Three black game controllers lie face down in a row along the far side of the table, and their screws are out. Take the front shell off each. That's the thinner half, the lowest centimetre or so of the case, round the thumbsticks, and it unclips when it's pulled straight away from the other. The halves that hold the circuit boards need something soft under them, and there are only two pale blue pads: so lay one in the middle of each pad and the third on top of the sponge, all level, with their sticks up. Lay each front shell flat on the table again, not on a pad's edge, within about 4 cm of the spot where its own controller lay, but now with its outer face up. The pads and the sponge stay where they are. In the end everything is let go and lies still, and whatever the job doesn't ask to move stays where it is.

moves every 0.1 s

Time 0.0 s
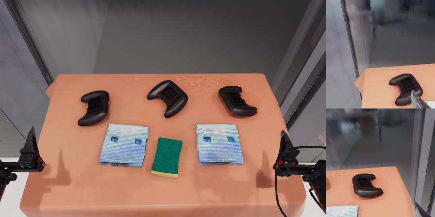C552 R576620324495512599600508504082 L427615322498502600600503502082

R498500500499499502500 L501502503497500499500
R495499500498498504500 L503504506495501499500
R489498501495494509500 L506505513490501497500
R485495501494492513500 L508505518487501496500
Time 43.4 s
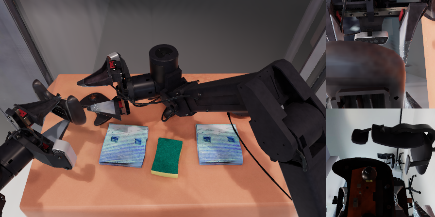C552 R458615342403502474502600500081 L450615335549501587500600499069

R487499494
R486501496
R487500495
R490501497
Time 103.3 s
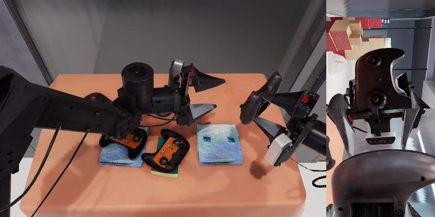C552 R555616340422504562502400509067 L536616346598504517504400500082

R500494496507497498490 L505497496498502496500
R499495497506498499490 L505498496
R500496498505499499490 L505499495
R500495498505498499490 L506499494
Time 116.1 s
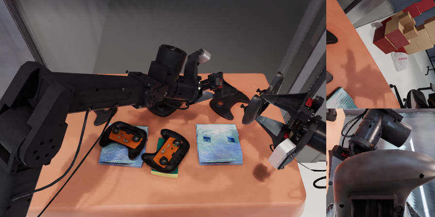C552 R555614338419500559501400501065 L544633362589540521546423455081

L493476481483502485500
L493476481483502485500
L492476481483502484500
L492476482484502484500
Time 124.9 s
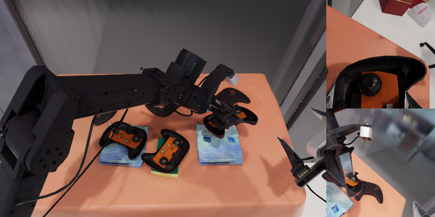C552 R571614326453515587575454548081 L547640349580559507534464413069

R507502495484509515500 L494520501518507512490
R507502495484509515500 L494520501518507512490
R507502494485509515500 L494522501518507511490
R507501494485509514500 L494525500516507511490
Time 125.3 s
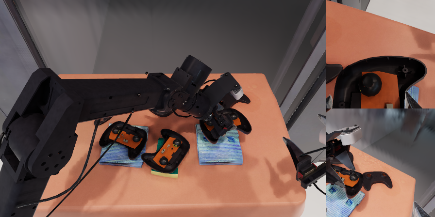C552 R574615324459523588585475546081 L546645350574566515531487406069

R506500495486507513500 L495527500511505508490
R505500496489506510500 L497525500506503505490
R503501496492505508500 L497523499503502503490
R502500497495503505500 L498516499
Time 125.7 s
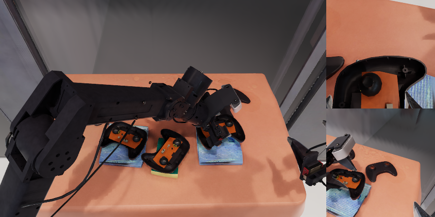C552 R576615322463532587591494541081 L545653350569570519527499404069

R501498499497502504500 L499513499
R501498500498501503500 L499512498
R501498500498501502500 L498514498
R500498499 L498514498
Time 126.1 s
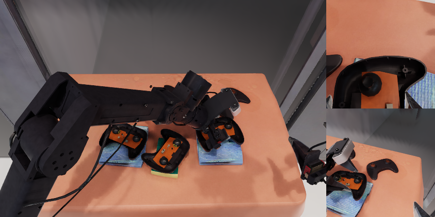C552 R577616322464534587592498539081 L545656350569570519527500404069

R501497499498501501500 L499513498
R501497500 L498510498
R500498500 L498510498
L498510498
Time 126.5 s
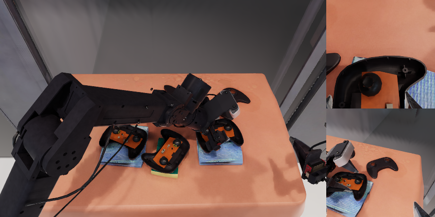C552 R577616322465535587593500538081 L545658350569569519527500404069

R500498500 L498509498
L498507498
L498505498
L498505498
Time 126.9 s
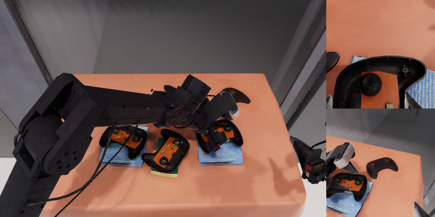C552 R577615322465535587593500538081 L545659350569570519526500404069

L498505498
L498505498
L499503499
hold
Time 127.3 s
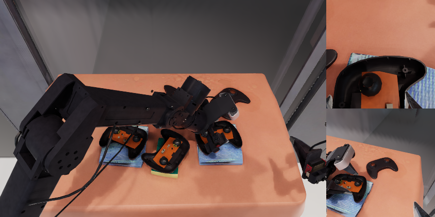C552 R577615322465535587593500538081 L545660350569570519526500404069

hold
hold
hold
L500500500500500500514
L500500500500500500514
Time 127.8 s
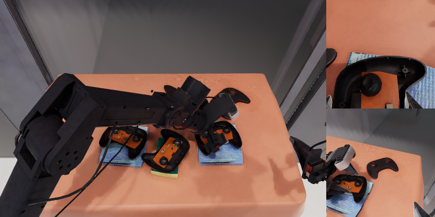C552 R577615322464535587592500538081 L544660350569570519526500404075

L500500500500500500512
hold
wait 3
L498496499
L496491499
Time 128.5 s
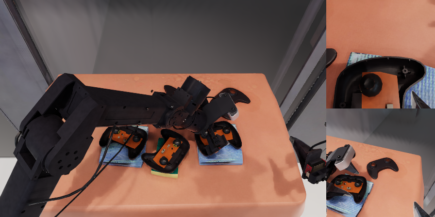C552 R577615322464535587592500538081 L544660350568571518526500404082

L489481497
L484472496
L474470492501497498500
L466473489501494498500
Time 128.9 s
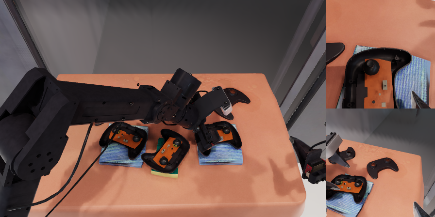C552 R577615322464535587592500538081 L536651347569570520528500404082

L464479489502492498500
L465482492503490497500
L466485492503490497500
L479490497502493498500
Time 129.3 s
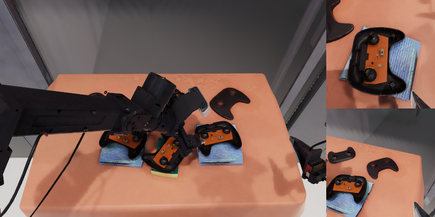C552 R577615322464535587592500538081 L524645342568568528537501407082

L479489497502493498500
L471489493502492498500
L465486492502490498500
L479490497502493498500
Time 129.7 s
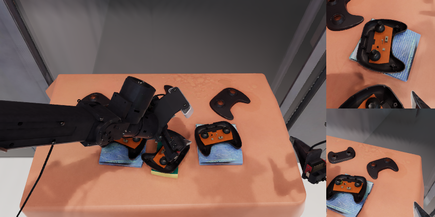C552 R577615322464535587592500538081 L514641338567566535545502411082

L478491496502493498500
L471491493502492498500
L465487492502490498500
L478491497502493498500
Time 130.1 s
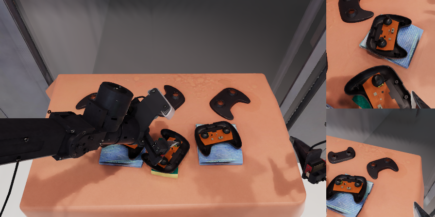C552 R577615322464535587592500538081 L505637335566563541551502414082

L477492495502493498500
L470492492501492498500
L465488491502491498500
L477494495501493499500
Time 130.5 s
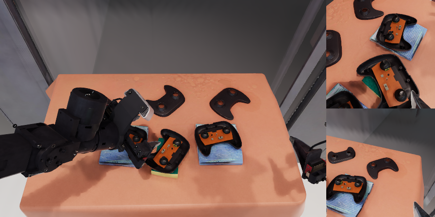C552 R577615322464535587592500538081 L494632332564560549559503419082

L477496494500493500500
L470494491500492499500
L463490490501491499500
L476496494500493500500
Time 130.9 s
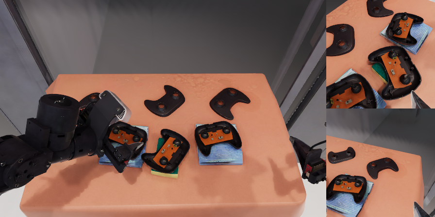C552 R577615322464535587592500538081 L484628328561557555566503425082

L476497493500493500500
L469496491500492499500
L463492489500491498500
L478497492499494499500
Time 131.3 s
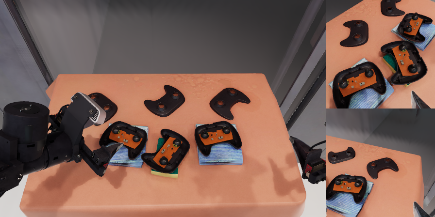C552 R577615322464535587592500538081 L473625325557555562572503431082

L479498491499495499500
L471496490500493499500
L465493488500492499500
L478498491499495500500
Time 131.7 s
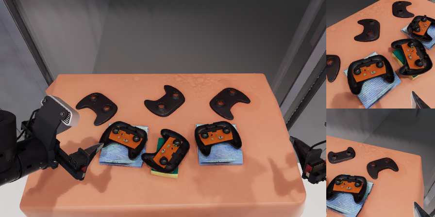C552 R577615322464535587592500538081 L463621321552552568578502438082

L482500492498496500500
L480499492499496499500
L480498492500495499500
L484499493499497500500
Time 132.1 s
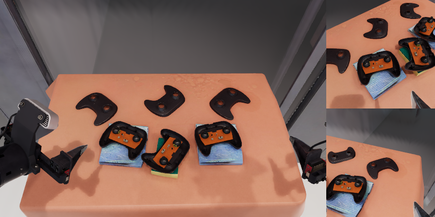C552 R577615322464535587592500538081 L456619319549551571582501443082

L487500494499497500500
L490499496
L493498497500499499500
L493499497
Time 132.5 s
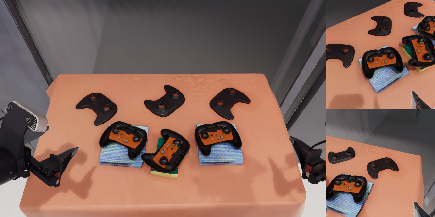C552 R577615322464535587592500538081 L452618317547550572583500445082

L493498497500499500500
L494498497500498500500
L494498498
L495499499
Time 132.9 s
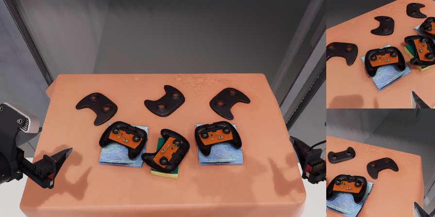C552 R577615322464535587592500538081 L450618316546550573585500447082

hold
hold
hold
hold
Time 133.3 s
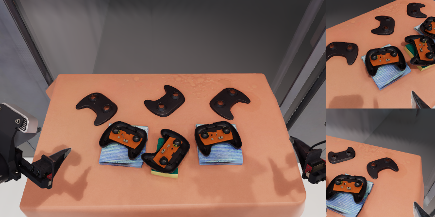C552 R577615322464535587592500538081 L449618316546550573585500447082

hold
hold
hold
hold
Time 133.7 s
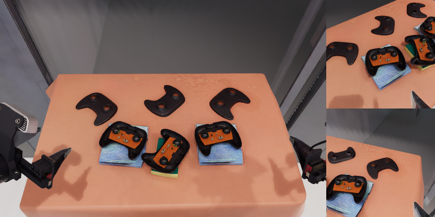C552 R577615322464535587592500538081 L449618316546550573585500447082

hold
hold
hold
hold
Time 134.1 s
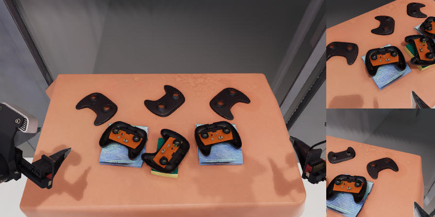C552 R577615322464535587592500538081 L449618316546550573585500447082

hold
hold
hold
hold
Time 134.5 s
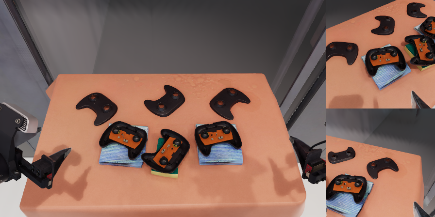C552 R577615322464535587592500538081 L449618316546550573585500447082

done
